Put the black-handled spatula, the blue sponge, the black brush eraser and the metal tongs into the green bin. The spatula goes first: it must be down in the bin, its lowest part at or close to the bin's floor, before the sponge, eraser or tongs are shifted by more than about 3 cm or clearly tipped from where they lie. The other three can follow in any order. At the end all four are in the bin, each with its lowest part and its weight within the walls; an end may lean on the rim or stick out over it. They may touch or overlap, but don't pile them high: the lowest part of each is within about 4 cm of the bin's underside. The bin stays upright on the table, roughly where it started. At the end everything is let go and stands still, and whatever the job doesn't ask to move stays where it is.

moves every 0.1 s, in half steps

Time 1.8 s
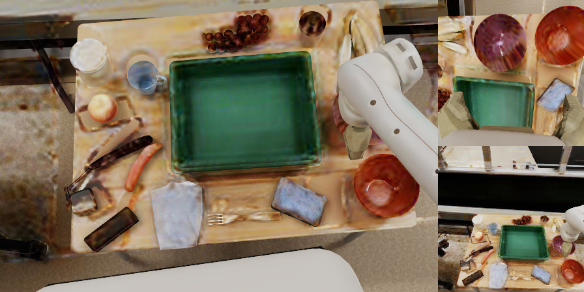C572 R564760351508598520510519402155e579660254

R488502499500500500460
R476504498500498500460
R468506499500496500460
R468504501500496500460
R468504501500496500460
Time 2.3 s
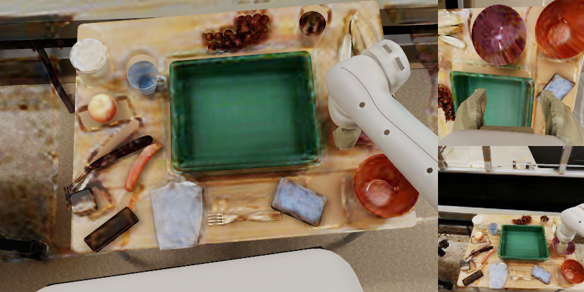C572 R558761350508598519511518402085e578660256

R466504501500496500460
R466506501498498500470
R468504501498498500484
R468506499
R468506497500496500500
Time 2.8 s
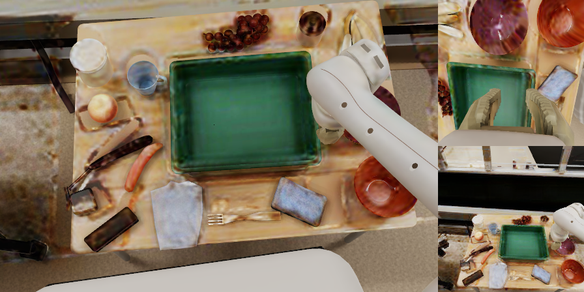C572 R551763350507598518512517402047e577660258

R468506499
R478502500
R476502500500496500500
R472504500
R466504501500496500500
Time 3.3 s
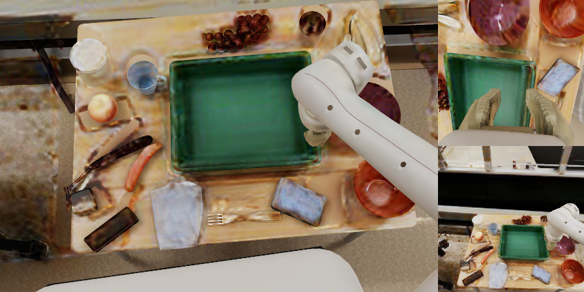C572 R545764349507598518514517402047e575660260

R466504501
R468504499498496500500
R468506499
R466506497498496500500
R472506498
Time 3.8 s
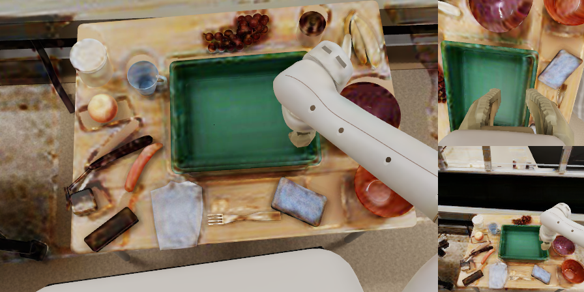C572 R537765349506598517516516403047e574660264

R474506498
R470506497500496500500
R466508499
R466508499498496500500
R466508499
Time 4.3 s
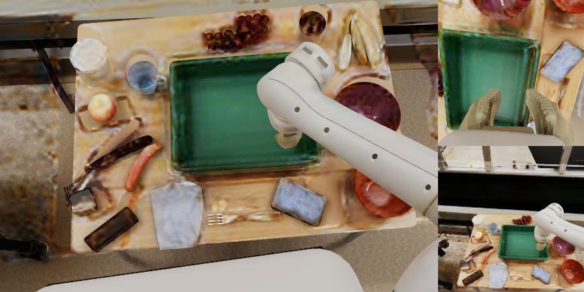C572 R531767349506598516518515403047e572661267

R466506497498496502500
R468506497
R474506498498496500500
R472508498
R470508497498496500500
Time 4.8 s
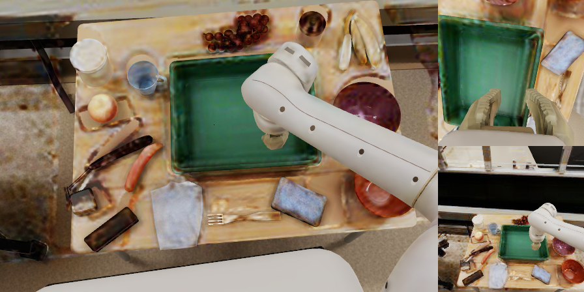C572 R524768349505599515520514403047e570662270

R468508497
R468508497498496500500
R468508497
R466506497500496500500
R466506497500494500500
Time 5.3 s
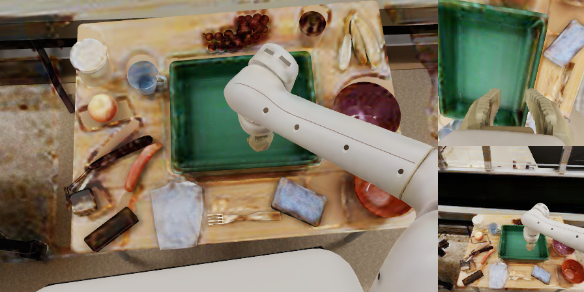C572 R517770348505599515522513403047e568662274

R472506498
R472506498498496500500
R470508497
R466508497498496502500
R468506497
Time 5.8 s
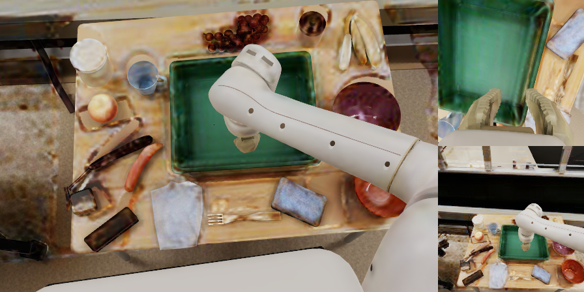C572 R510771348504599514525512404047e565663278

R468506497498496500500
R466508497
R466508497498496500500
R474506498
R474506498500496500500
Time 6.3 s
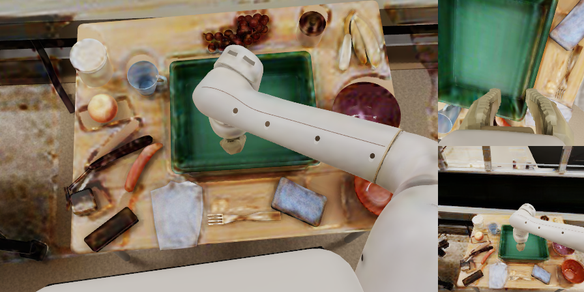C572 R503773347504599513527511404047e562665282

R470506497500496500500
R466508497498496500500
R466508497498496500500
R468506497498496500500
R468506499
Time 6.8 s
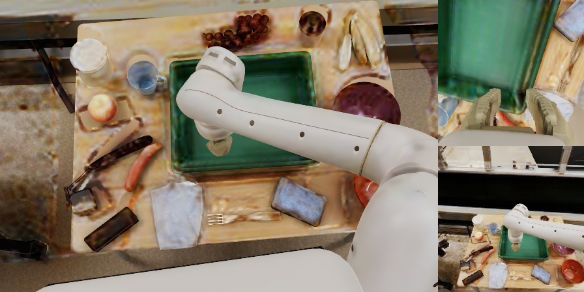C572 R496774347504599512530510405047e559666286

R468506499500496502500
R472504500
R472504500498496500500
R468506499
R468506497498496500500
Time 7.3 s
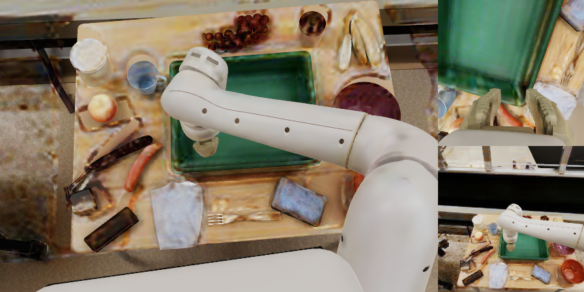C572 R489776346503599511532509406047e556667290

R470506497
R468506499500496500500
R466506499
R468506499498496502500
R474506498
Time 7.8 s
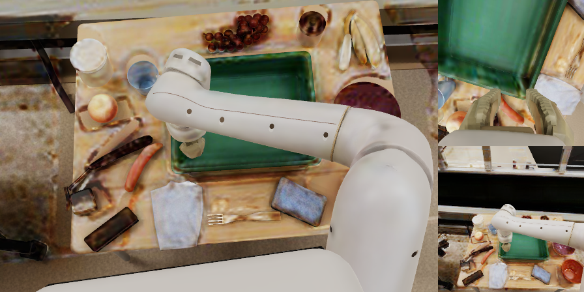C572 R483777346502599510534509406047e552669294

R474506498
R470506497498496500500
R466506497
R466506497
R468506499500496500500
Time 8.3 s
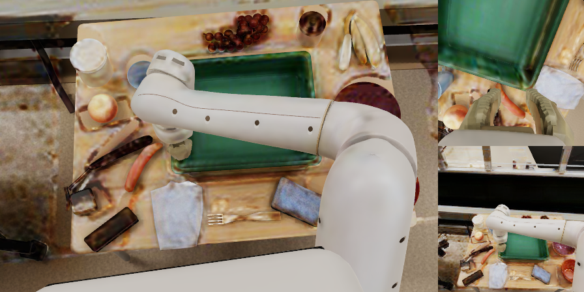C572 R476779346502600509536508407047e548671298

R468506499
R468506497498496500500
R474504498
R472504498498496500500
R470506497
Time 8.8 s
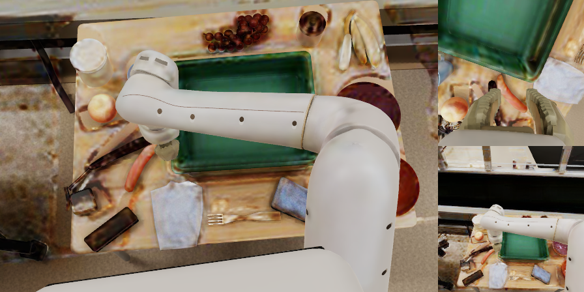C572 R469780345502600508538507408047e544672302

R468508497498496502500
R470508499
R470506499
R468506499500496500500
R470508499
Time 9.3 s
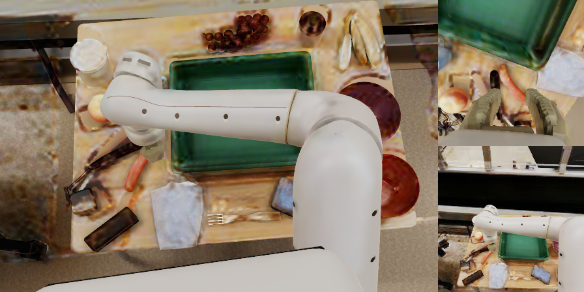C572 R461781345500600507541506409047e539675306

R476506498
R478506498498498500500
R474508500
R470510499498496500500
R470510497
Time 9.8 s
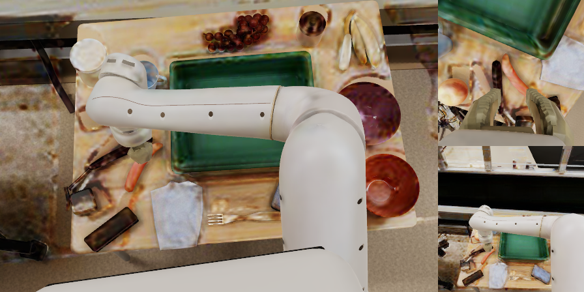C572 R454783344500600506543505410047e534677309

R472510500
R472508500498496500500
R472508500
R476508498
R478510498
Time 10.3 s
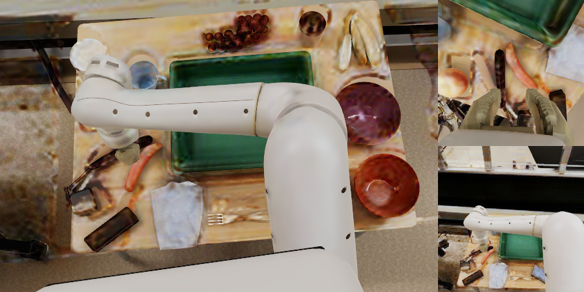C572 R448785344500600505544504411047e529679312

R476512500500498498500
R472514500498496498500
R472514498
R474516498500496500500
R474514500
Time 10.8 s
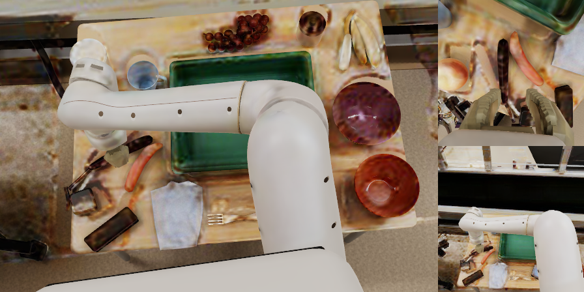C572 R441788344500600504547504412047e523682315

R472514500498498502500
R476512500
R482516498
R486518499500498500500
R488518501
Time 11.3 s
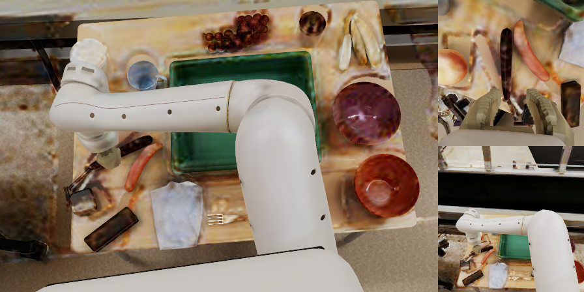C572 R437791343500600503548503412047e519684318

R490516501
R490514501
R492512501500498500500
R492512499
R492512501
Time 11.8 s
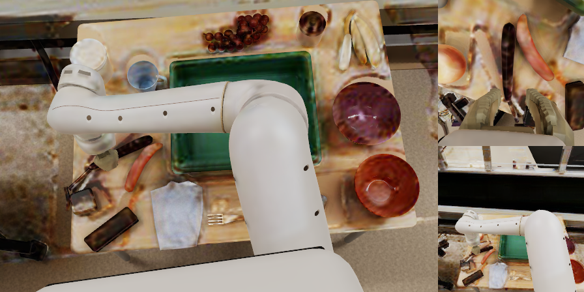C572 R435794343500600503549503413047e517686319

R494510501
R494510501
R494510501
R494510501498498500500
R494510501
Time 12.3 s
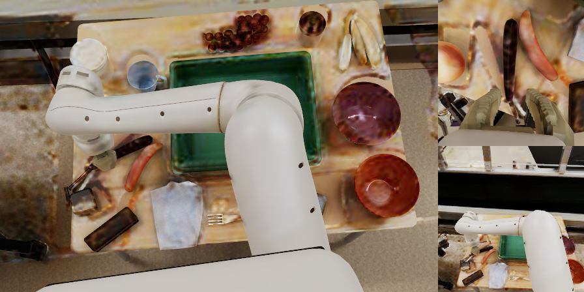C572 R434796343500600503549503413047e516688320

R494510499
R494510498
R494510499
R494510501
R494508501
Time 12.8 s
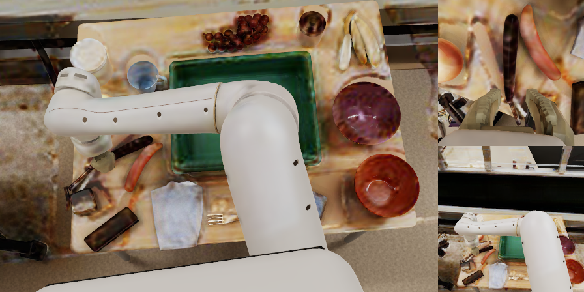C572 R432799343500600502550502413047e514690321

R496504502
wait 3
R498504500
R496508500
R496510498
R496510498
